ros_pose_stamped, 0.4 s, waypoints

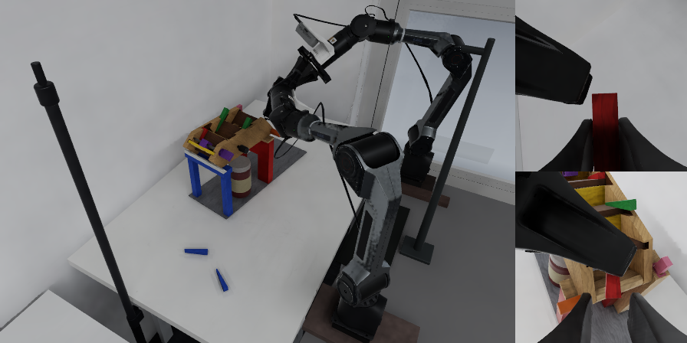R 353 -91 333, 57 58 -58, 80 -56 23, 21. L 380 -55 334, 51 -86 -4, 45 31 -83, 13. Camera -27 787 775, 38 -68 -63, -87 -49 0
right_pose: {position: {x: 0.3528, y: -0.0907, z: 0.3331}, orientation: {x: -0.762, y: -0.456, z: -0.445, w: 0.116}}
right_gripper: {position: 0.0207}
left_pose: {position: {x: 0.3800, y: -0.0547, z: 0.3337}, orientation: {x: 0.016, y: 0.721, z: -0.587, w: 0.368}}
left_gripper: {position: 0.0130}

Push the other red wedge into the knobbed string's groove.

right_pose: {position: {x: 0.3345, y: -0.1106, z: 0.3517}, orientation: {x: -0.763, y: -0.455, z: -0.446, w: 0.114}}
right_gripper: {position: 0.0205}
left_pose: {position: {x: 0.3798, y: -0.0544, z: 0.3328}, orientation: {x: 0.016, y: 0.721, z: -0.587, w: 0.367}}
left_gripper: {position: 0.0000}
